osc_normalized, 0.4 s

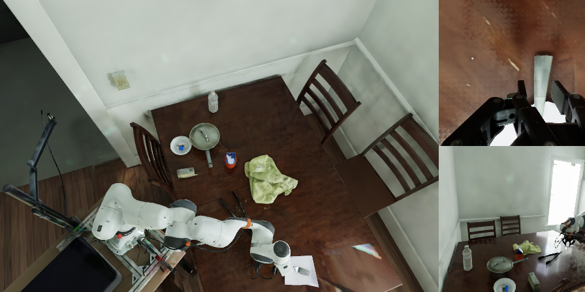R 368 -723 30, 2 -12 -99, 95 32 -2, 36. Camera 60 -588 1692, 34 29 -89, 64 -76 0

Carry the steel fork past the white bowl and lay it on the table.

[0.000, -0.005, -0.051, 0.000, 0.000, 0.000, 0.19]
